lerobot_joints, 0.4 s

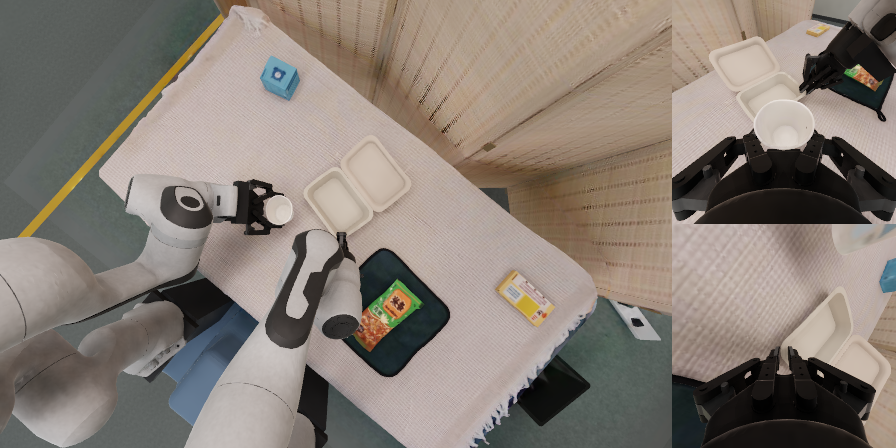R joints 42 30 -10 -123 110 173 113, 530 1 47, 39 31 -87, 68 54 50, 13. L joints -1 7 0 -147 -97 146 96, 485 176 120, 43 -56 -71, -80 -60 0, 63. Camera 526 10 877, 4 4 -100, 64 -77 -1
{"right_j1.pos": 41.6, "right_j2.pos": 29.9, "right_j3.pos": -9.9, "right_j4.pos": -123.2, "right_j5.pos": 109.8, "right_j6.pos": 172.9, "right_j7.pos": 112.6, "right_grip.pos": 16, "left_j1.pos": -0.7, "left_j2.pos": 6.5, "left_j3.pos": -0.2, "left_j4.pos": -147.0, "left_j5.pos": -97.3, "left_j6.pos": 145.6, "left_j7.pos": 96.3, "left_grip.pos": 75}

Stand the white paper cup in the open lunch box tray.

{"right_j1.pos": 47.1, "right_j2.pos": 25.2, "right_j3.pos": -11.4, "right_j4.pos": -129.6, "right_j5.pos": 120.7, "right_j6.pos": 171.8, "right_j7.pos": 101.4, "right_grip.pos": 1, "left_j1.pos": -0.9, "left_j2.pos": 3.3, "left_j3.pos": -0.5, "left_j4.pos": -151.5, "left_j5.pos": -99.5, "left_j6.pos": 145.7, "left_j7.pos": 98.4, "left_grip.pos": 75}
